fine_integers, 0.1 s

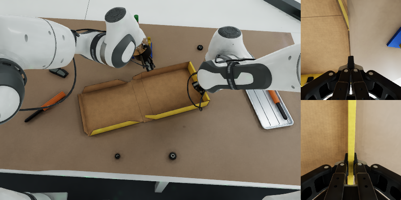R 497 -234 29, -1 0 -100, 35 -94 0, 10. L 587 -5 76, 17 -36 -92, 95 30 6, 0. Camera -9 7 837, 49 -1 -87, 4 -100 4
49657,-23432,2890,30896,5591,-199,963,58668,-500,7585,16470,22244,-2752,0

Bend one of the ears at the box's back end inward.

49254,-23229,2890,30900,5331,10,3,58135,3785,8226,16799,23409,-1496,0
